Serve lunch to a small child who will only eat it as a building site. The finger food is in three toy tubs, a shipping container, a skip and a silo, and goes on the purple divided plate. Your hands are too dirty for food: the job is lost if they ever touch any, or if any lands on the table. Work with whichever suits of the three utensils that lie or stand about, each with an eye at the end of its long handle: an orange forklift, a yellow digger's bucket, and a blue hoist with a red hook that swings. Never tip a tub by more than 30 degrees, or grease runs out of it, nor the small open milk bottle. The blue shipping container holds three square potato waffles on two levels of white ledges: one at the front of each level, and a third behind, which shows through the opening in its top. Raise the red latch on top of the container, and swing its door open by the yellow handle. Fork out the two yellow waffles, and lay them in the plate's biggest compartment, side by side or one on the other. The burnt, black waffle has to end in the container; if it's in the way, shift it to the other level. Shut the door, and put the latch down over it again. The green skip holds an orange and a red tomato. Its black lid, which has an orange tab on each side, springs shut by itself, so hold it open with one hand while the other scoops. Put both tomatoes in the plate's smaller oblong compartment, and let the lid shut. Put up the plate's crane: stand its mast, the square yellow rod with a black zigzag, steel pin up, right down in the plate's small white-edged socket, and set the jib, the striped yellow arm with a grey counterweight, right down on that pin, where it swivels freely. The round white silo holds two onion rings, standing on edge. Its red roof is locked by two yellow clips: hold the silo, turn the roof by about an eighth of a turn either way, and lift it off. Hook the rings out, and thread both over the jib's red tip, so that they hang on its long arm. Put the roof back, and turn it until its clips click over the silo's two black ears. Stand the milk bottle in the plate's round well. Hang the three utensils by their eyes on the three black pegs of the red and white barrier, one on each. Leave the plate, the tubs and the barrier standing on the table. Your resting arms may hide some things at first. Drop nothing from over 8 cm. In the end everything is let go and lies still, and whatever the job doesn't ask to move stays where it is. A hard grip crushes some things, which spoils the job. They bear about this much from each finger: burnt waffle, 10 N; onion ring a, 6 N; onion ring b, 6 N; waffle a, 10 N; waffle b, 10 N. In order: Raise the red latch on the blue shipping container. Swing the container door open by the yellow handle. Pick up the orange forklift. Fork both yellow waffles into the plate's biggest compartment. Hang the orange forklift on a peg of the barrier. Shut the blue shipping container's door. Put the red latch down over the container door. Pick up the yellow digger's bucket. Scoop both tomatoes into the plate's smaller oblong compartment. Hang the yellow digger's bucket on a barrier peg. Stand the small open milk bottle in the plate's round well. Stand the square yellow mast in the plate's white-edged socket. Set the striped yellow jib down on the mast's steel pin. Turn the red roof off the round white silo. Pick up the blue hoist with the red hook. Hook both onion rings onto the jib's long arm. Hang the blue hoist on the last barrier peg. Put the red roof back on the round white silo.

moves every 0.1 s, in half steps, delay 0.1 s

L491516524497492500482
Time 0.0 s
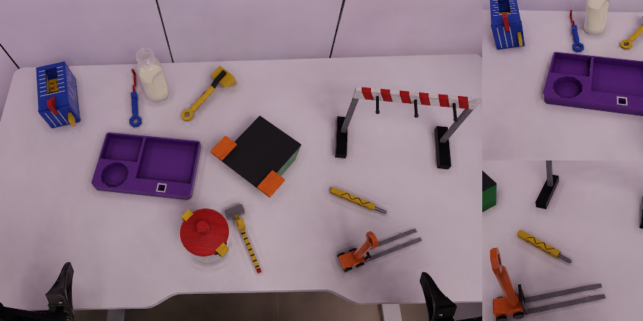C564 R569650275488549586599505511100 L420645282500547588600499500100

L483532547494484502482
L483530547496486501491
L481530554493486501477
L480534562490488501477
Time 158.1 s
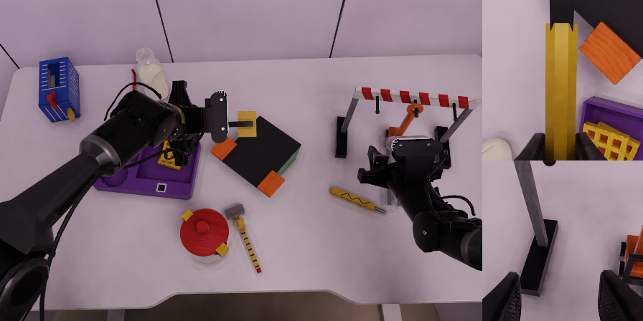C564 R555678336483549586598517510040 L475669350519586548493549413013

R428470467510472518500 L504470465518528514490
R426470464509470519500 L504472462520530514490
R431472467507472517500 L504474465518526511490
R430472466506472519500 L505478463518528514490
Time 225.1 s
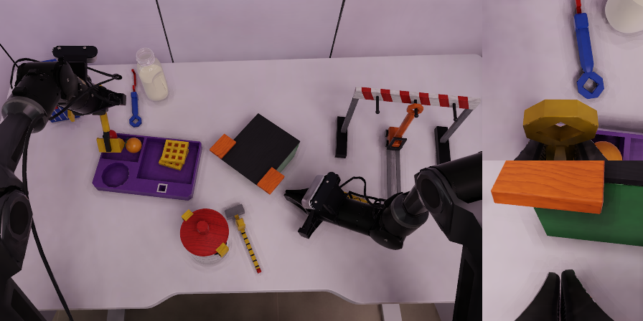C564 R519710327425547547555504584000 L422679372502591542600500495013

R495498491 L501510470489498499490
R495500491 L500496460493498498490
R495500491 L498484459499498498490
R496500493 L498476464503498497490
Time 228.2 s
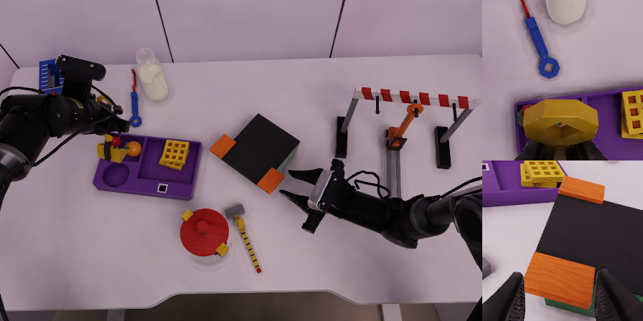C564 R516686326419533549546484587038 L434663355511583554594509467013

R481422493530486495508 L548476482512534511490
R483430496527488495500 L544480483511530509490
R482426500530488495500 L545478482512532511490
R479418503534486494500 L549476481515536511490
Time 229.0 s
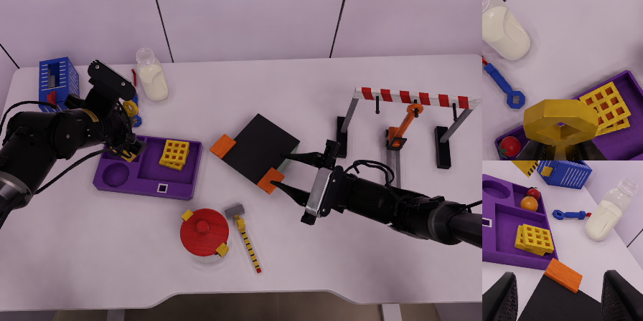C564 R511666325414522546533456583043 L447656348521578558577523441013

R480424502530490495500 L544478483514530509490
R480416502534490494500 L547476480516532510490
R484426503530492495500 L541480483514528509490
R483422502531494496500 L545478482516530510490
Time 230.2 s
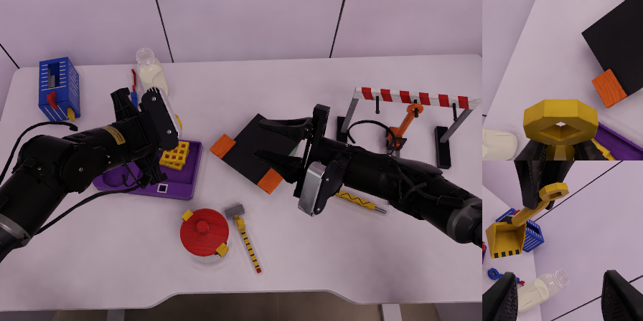C564 R503640325409510540519423561043 L470644336542568560530552420013

R500480506 L563464472526542512490
R500480506 L564462470528542510490
R500480506 L564460470529540509490
R500482506 L564456473531538508490
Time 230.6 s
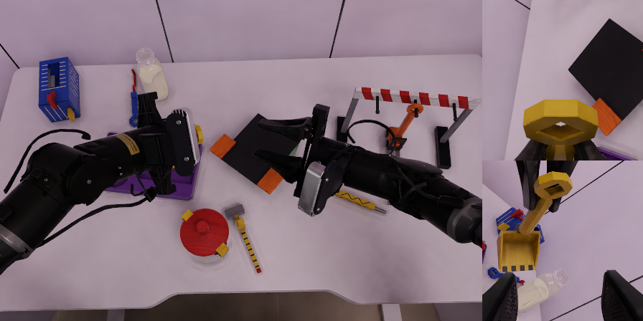C564 R503640325409510540518423561043 L480640330552564557507563423013

R500480506 L546464483524526506490
R501484504 L541464486522524504490
R500488503 L538466485521522503490
R500488503 L536466487521522503490
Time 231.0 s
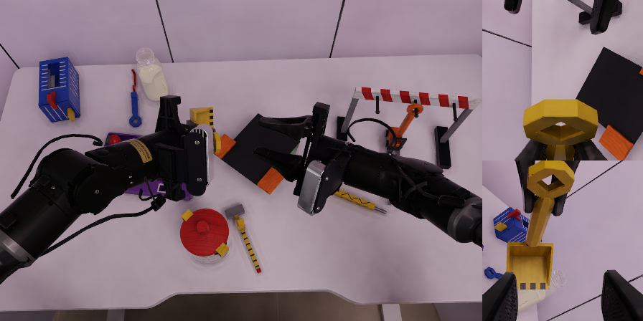C564 R503639325409510540518422560043 L487636326558560555492572431013

R500488503 L533470489517518501490
R501488504 L530472492514516501490
R501488504 L526474493513512499490
R501488504 L524478495513512499490
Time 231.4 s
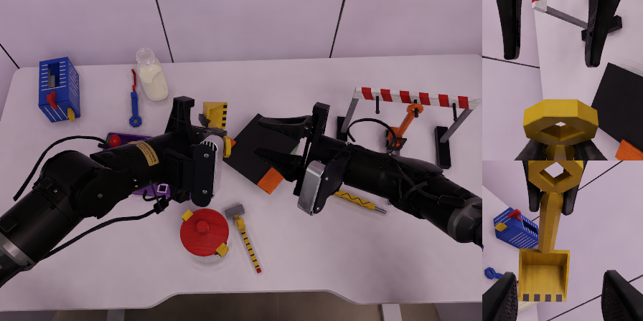C564 R503639325409510540518422560043 L490634324562558554486575436013

R500488503 L523480496511510501490
R500488503 L523480496511510501490
R500490503 L523480496510510499490
R500492503 L517484498510508499490
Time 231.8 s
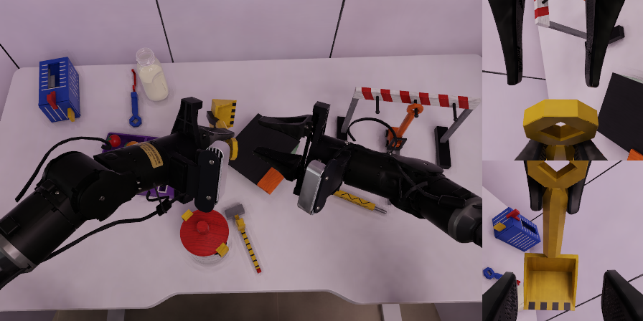C564 R503639326409509541519422560043 L493632323564556553482577439013

R501492502 L513488502507506499490
R501492502 L511490504504502499490
R500494503 L510490502
R500494503 L508490503
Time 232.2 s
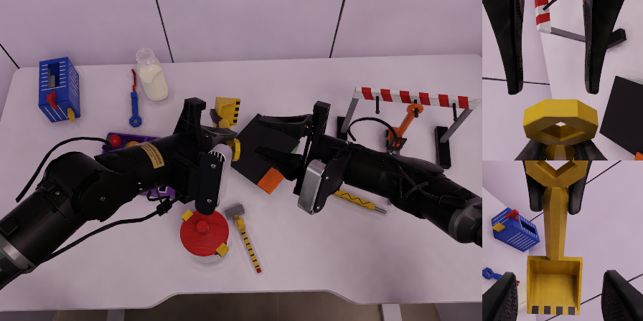C564 R503638326409509541519422560043 L493631322565556552481578441013

R500496503 L508492503
R501496502 L508492503
R501496502 L508494503
R500496503 L507494505
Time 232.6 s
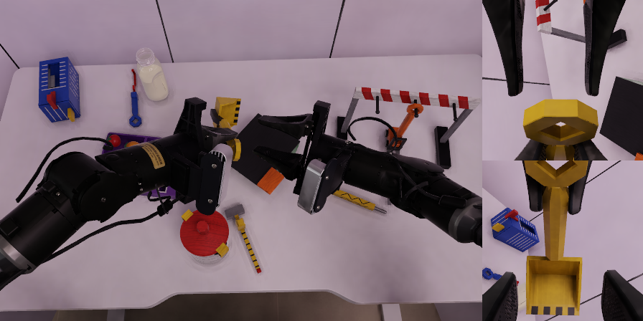C564 R503638326409509541519422560043 L493631322565556552481578441013

L507494505
R501496502 L507492505
L507494505
L507494505
L507494505
L507494505
L507494505
L507494505
L507494505
L507494505
L507494505
L505496503
L505498503
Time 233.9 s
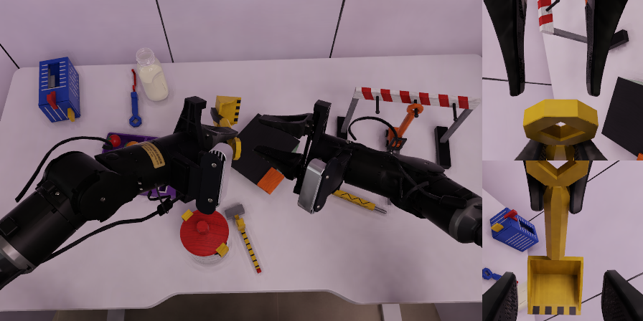C564 R503638326409509541519422560043 L493631322565555553481579441013

L505498503
L505498503
L505498503
R480502507 L504500502
R462502512 L502502499500500500490
R467506513498500501500
R468512515
R468514515
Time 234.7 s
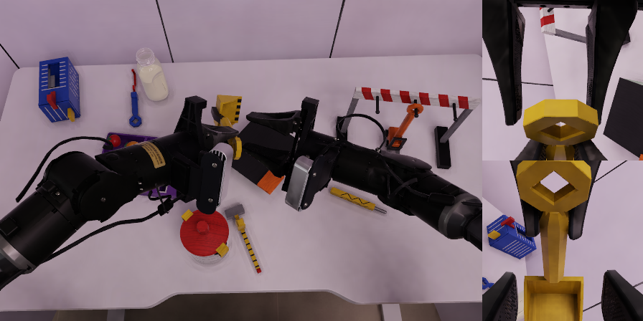C564 R497637327409508541520422560043 L494630322565555553481579441013

R468514515497500500500
R477512510
R481512509
R482512510
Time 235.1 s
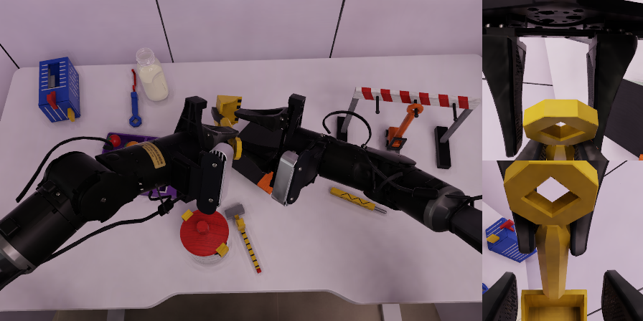C564 R494637328409507540521423560043 L494631322565555553481579441013

R482512510
R484512512
R482512510
R482512510
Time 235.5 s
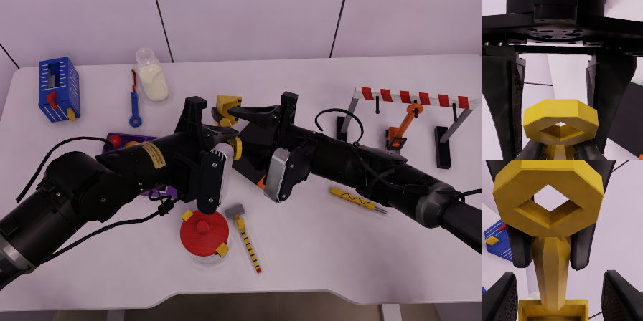C564 R491637330409507540521423560043 L494631322565555553481579441013

R487512509
R492512507
R495512504500500497460
R498512504500500497460
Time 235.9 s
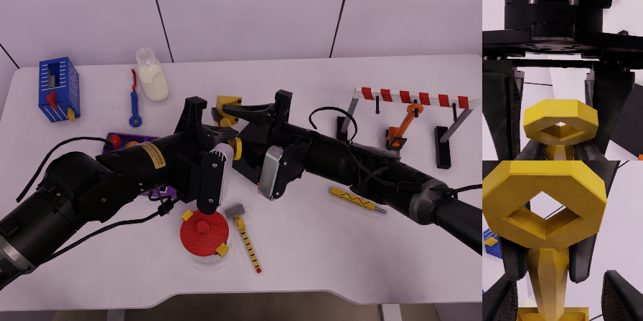C564 R490638330409508540520423561021 L494630323565554553482579442013

R497512503499500498472
R497508503500498500487 L499502496
R497508503500498500487 L500502497
R497508503500498500487 L500502497
R497506503 L500502497
R498508501
R498508501
R497508503
R497508503
R498506501
R498506501
R498508501
R498508501
R498506501
R497508503
R497508503
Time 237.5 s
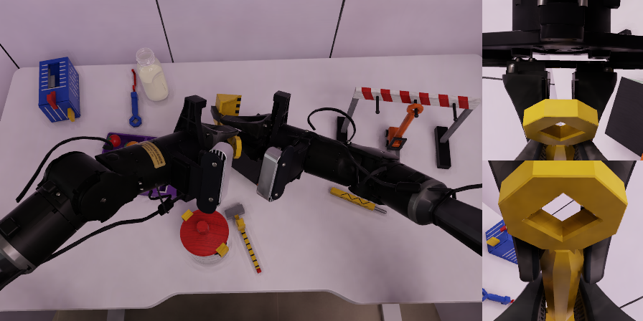C564 R490638330409508540520423561014 L494630323565554553482579442013

R498508501
R498506501
R498506501
R498506501
R500506503
R500508503
R498506501
R500506503
R500506503
R500506503
R500506503
R500506503
R500504503
R500504503
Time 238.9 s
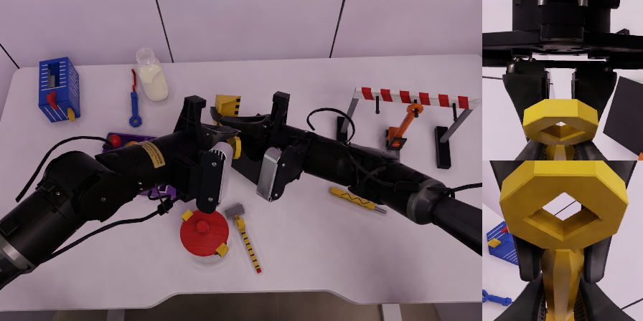C564 R489638330408508539520423561014 L493631323565555553481579441013

R500504503
R500504503
R500504503 L500500500500500500523
R500504503 L500500500500500500523
L481484485500500500516
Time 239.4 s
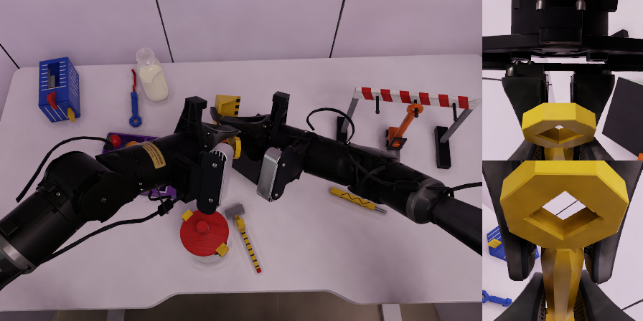C564 R489639330408508539519423561014 L494631321565556551479578441034

L458466476
R502496499 L440460468500492497500
L429462464496488495500
R527508503491510502490 L424486468484476490500
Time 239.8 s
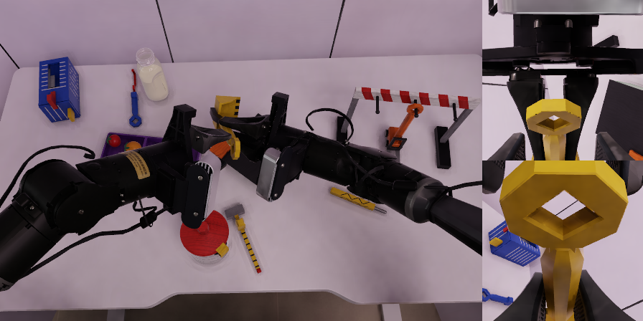C564 R489639330408508539519423561014 L488626315566556550480578440035

R551520506483518502490 L420508472475466487500
R572532506476526505490 L424520477473462484500
R582536505471530507490 L426522480476462484500
R571530505476526505490 L438516487481466487500
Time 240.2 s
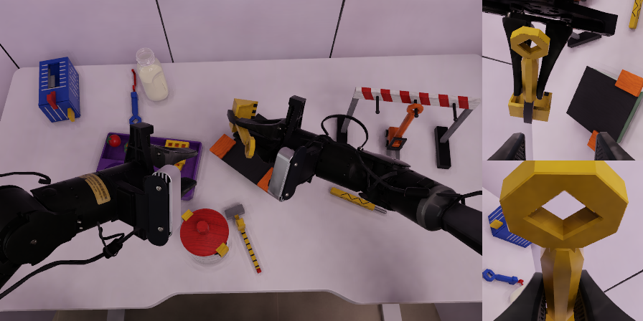C564 R498644331413511548527430566014 L478627308562559552495569427035

R571530505477526507490 L441514488484466488500
R575532504475528508490 L437516486484464485500
R568528502478526508490 L443514489487468488500
R569530503478528508490 L441514488485466486500
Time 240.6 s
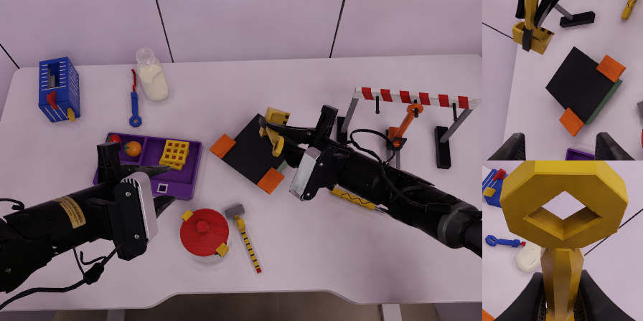C564 R510649332421515559539439568014 L470630304558561555511560421035

R575532504477530510490 L440514486486462483500
R566530503481526509490 L445514489488466486500
R571532502479526510490 L444514488490464485500
R575532501479530510490 L440514486488462484500
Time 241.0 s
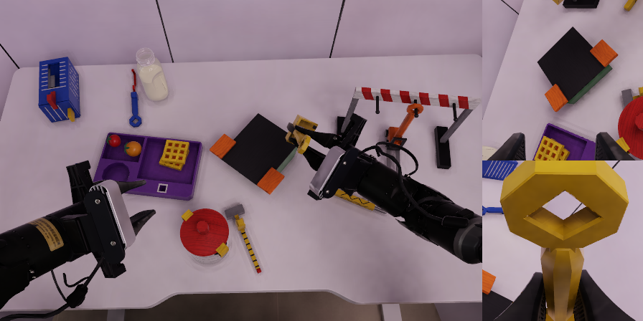C564 R521653333430519569552447567014 L462632301554561558528552419035

R564528500482526510490 L448514489490466485500
R567530500481528511490 L447512488491464484500
R574532502481530511490 L444514485491462481500
R564528500482526510490 L451512490492466485500
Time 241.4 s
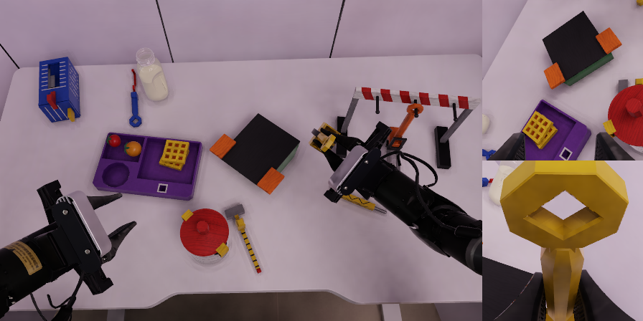C564 R531658334440523577565457563014 L454634297549560564546544423035

R565530499482528510490 L450512488494464484500
R571534499482532513490 L449512484494462481500
R562530498485528510490 L456510486495466483500
R565532499484528512490 L456512486497464481500
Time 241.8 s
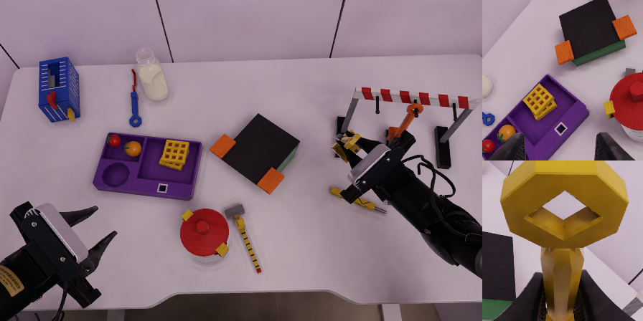C564 R543663335454528584577466554014 L446636293542559569563536432035

R571532499482532513490 L451512484497460479500
R560528498485526510490 L457510490497466481500
R564530497486528512490 L452512491498464483500
R571534496485532513490 L448512489500460482500
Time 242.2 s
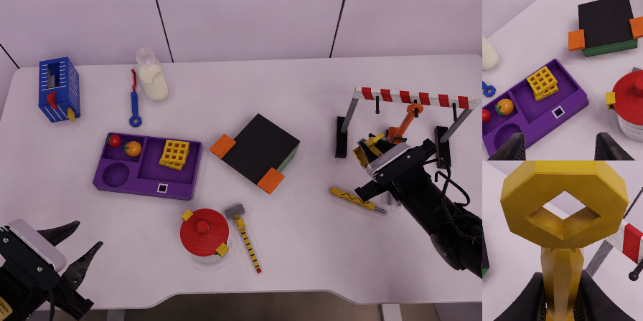C564 R552666335464531588586473544014 L441638291537557573575528441035

R557530495486528512490 L457510490502464485500
R561532497485530513490 L455510489503462482500
R570540498483532514490 L454510487503460482500
R558538497484526512490 L462508490502466485500
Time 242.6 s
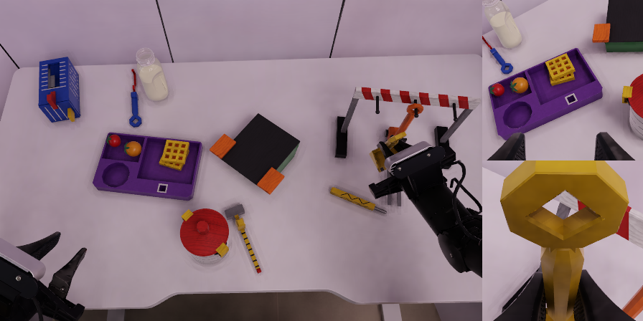C564 R562670336478535591594481530014 L435640288529554579587519455035

R560540495484528512490 L460508490502464485500
R567544495483532514490 L454508487505460482500
R557538495485528513490 L460506490505464485500
R560542495485528513490 L458508492505462488500
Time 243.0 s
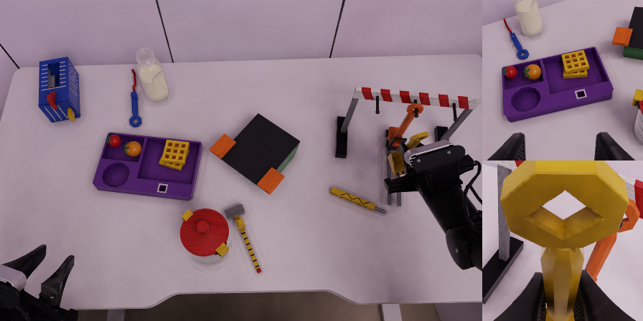C564 R573675337492541591599490514014 L429642285519551584596510472035

R565546496483532514490 L457508490505458485500
R556538497486526512490 L462508490505464488500
R557542498486528512490 L464506492505466488500
R557544501486528515490 L467506492505468490500
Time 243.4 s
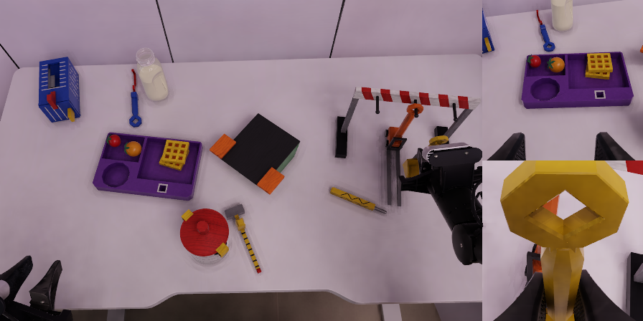C564 R581681337501547588600496501014 L425643283510549586599503487035

R554542501488526513490 L468504494505470490500
R544540504488522511490 L476502497505478496500
R532536509488516508490 L482500500504486499500
R525534510490512506490 L486500502503490500500
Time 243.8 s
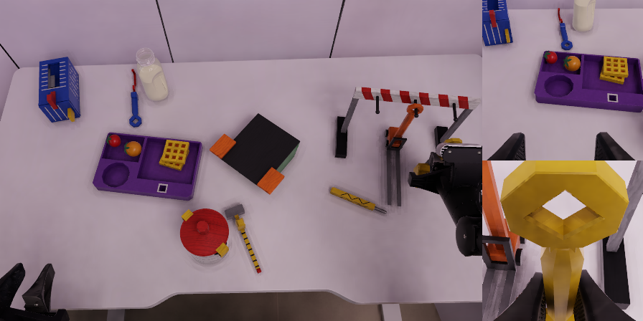C564 R589687338510553584599501488014 L422644281504548587600499496035

R518528505491508505490 L487498503503492500500
R511518509495506504490 L487498503503492500500
R505508512 L487498503504492502500
R505504514 L488498505504492502500
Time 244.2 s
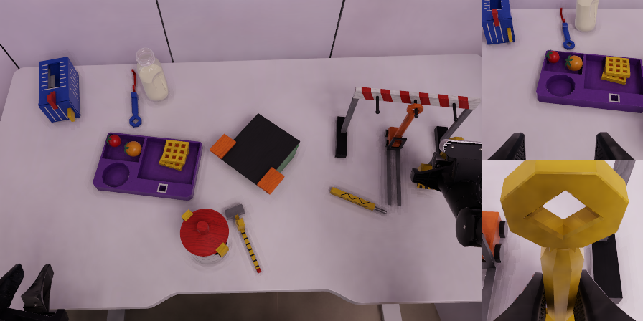C564 R591690340512556582599502484014 L422644281503548587600499497035

R502502514 L490498504504492502500
R500504516 L490496504504492502500
R499504514 L488496505504494502500
R498504510 L490496504504494502500
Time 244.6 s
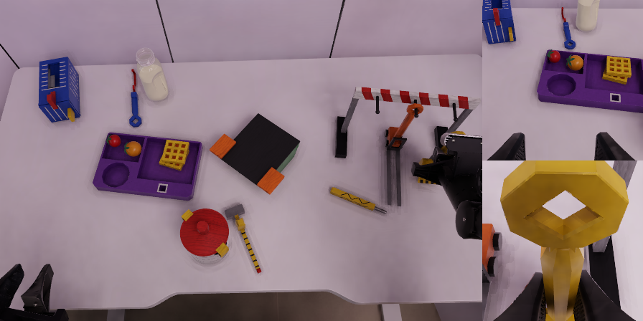C564 R592690343512556582599502484014 L422644281503548587600499497035

R497504503 L490496504504492502500
R496504498 L490496504504492502500
R496504498 L490496504504494502500
R496504498 L490496504504494502500
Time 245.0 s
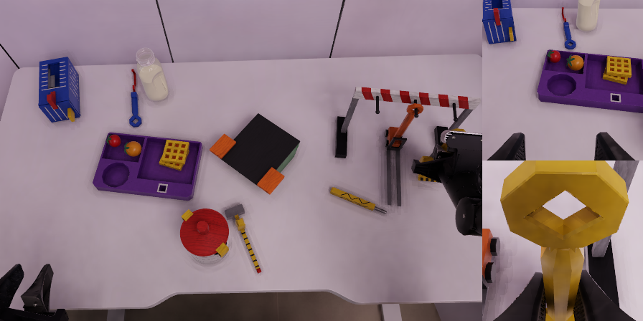C564 R592690344512556582599502483014 L422644281503548587600499497035

R496504498 L490496504504494502500
R496504498 L490496504504494502500
R496502498 L490496504504494502500
R496502498 L490496504504494502500
R496502498 L490496504504494502500
R496502498 L490496504504494502500
R494502500 L490496504504494502500
R494502500 L490496504504494502500
L491496505504494502500
L493496504503494500500
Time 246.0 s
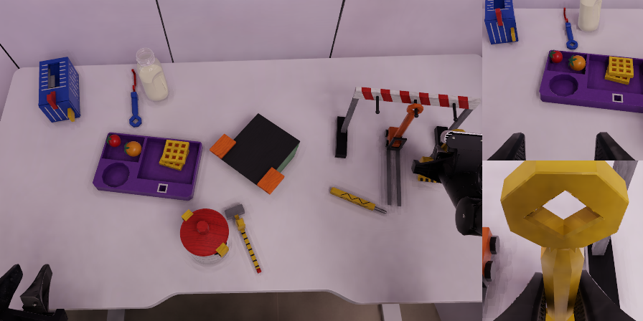C564 R592690344513556582599503483014 L421644281502548588600499498035

L497496503
L497496503
L498496504
L498496504
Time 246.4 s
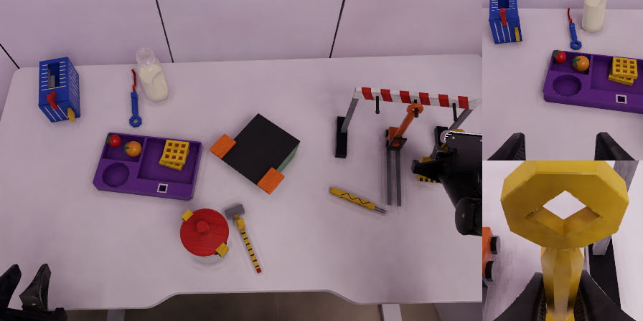C564 R592690344512556582599503483014 L421644281501548588600499499035

L500496503
L500496503
L500496503
L500496503
L500496503
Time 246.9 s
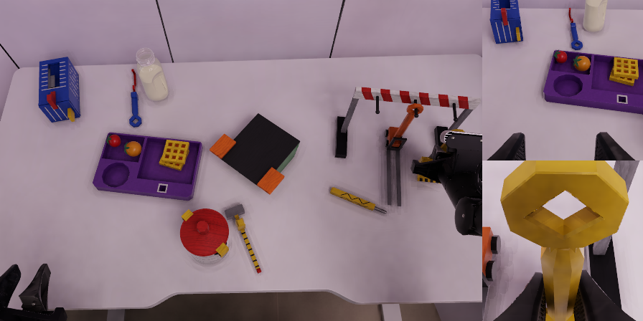C564 R592690344512556582599503483014 L421644281500548588600499500035

L500496503
hold
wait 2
R502496509
R502492517497498500490
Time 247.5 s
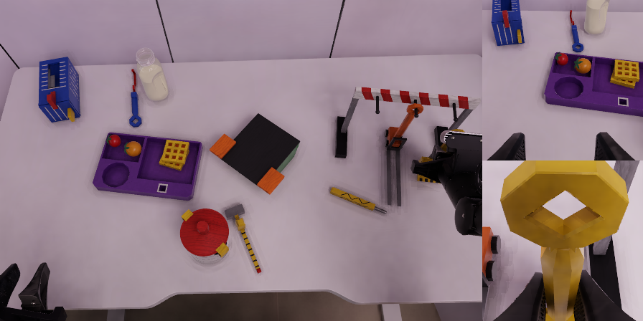C564 R592691344512556582599503483014 L421644282500547588600499500035

R504492526
R505494530
R502496527
R501496526
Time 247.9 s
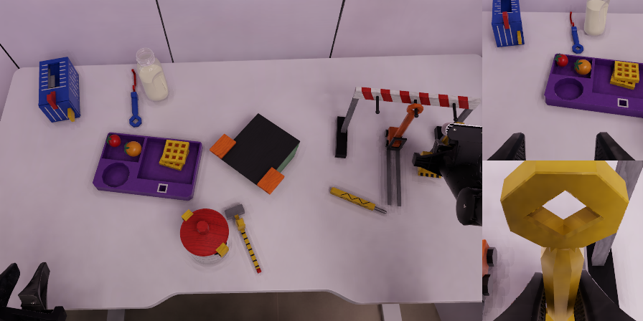C564 R593690348513558581598503482014 L421644282500547588600499500035

R500496524
R500496524
R501496523
R503498521
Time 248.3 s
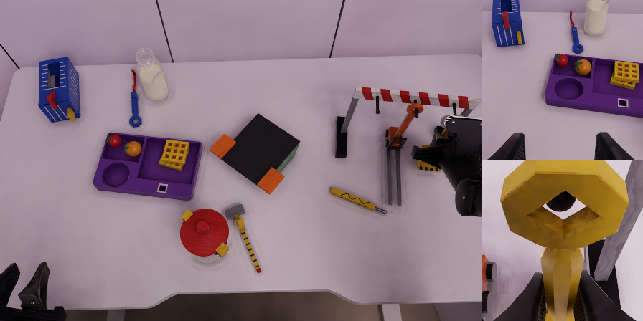C564 R593690352512558581598503483014 L421644282500547588600499500035

R503498521
R502498514
R502500514
R500502516
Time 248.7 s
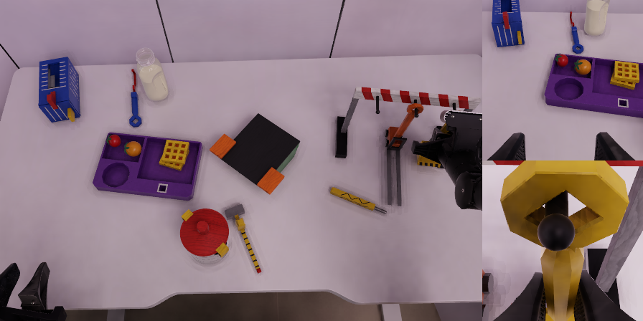C564 R594690354512558581598503483014 L421644282500547588600499500035

R502502517
R502502511
R501500507
hold
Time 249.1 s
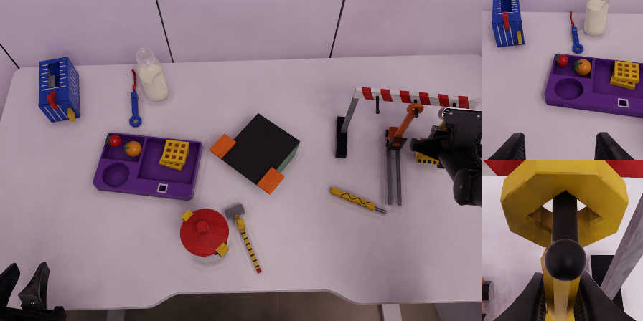C564 R594691355512558581599503483014 L421644282500547588600499500035

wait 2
R500498503500500497523
R501498502500500497523
R498486480502500499517
R494470460
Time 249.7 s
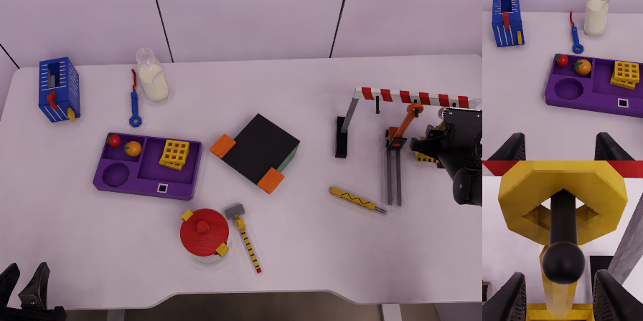C564 R594690355512557581598503483035 L421644282500547588600499500035

R492460443
R490456437
R492472454
R498488473
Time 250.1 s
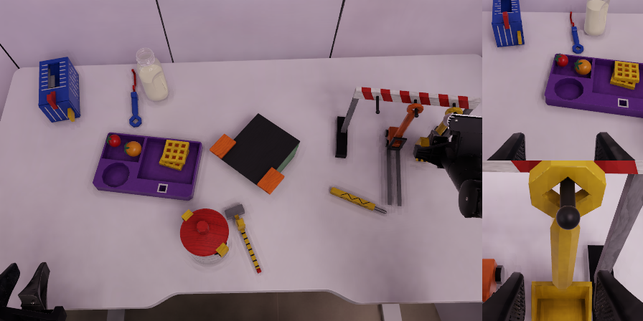C564 R592684347512556582599503483035 L421644282500547588600499500035

R501496486
R502498490
R502498490
R502498490
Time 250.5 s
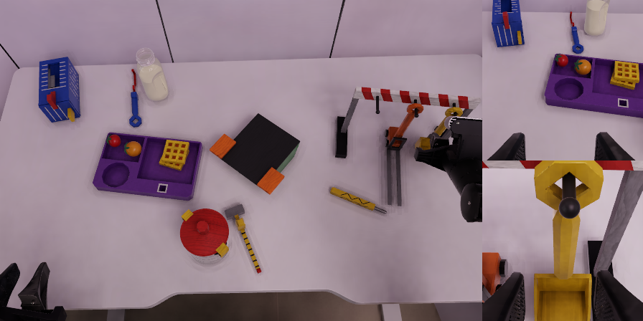C564 R592684347512557582599503483035 L421644282500547588600499500035

R501498492
R501498492
R501498492
R501498492
R501498492
R502498493
R502500496
hold
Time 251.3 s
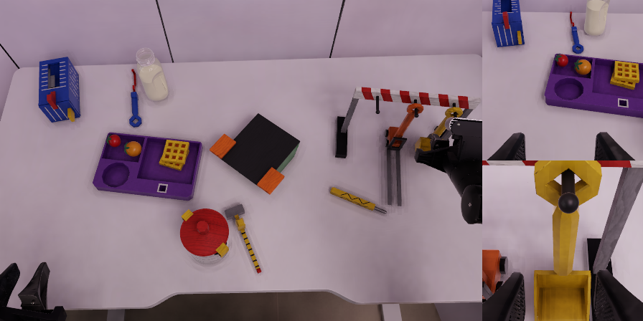C564 R592684346512557581599503483035 L421644282500547588600499500035

hold
R493490474493498498500 L505510527491506502510
R485478449489498499500 L509522556483510505510
R485480449489498499500 L508520554484508503505
R480480443489498499500 L510522560484508506512
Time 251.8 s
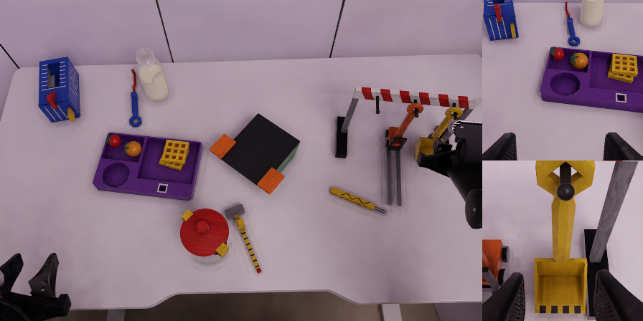C564 R591680339513560579599502483035 L422647289503555584600500496047

R476478439489498499500 L508522567483506507512
R472474429489496499500 L510526579481508509506
R481484451492498499500 L508518554488506505500
R479484449493498501500 L509518556490504504513
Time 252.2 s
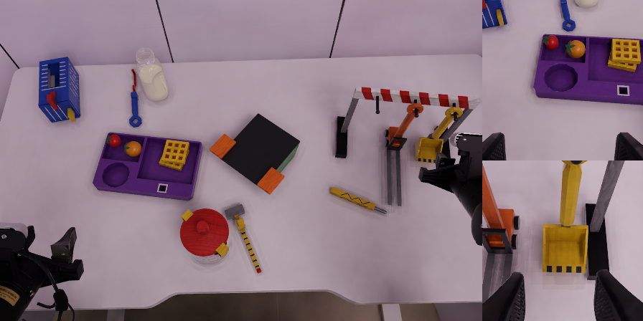C564 R588675329512564576599500484035 L424651300504563578600503493059

R477476443493498501500 L511520565488504505513
R472472432493496501500 L512524577487504506506
R481482451494498502500 L508510557495502507500
R482484449 L507506560500504506512
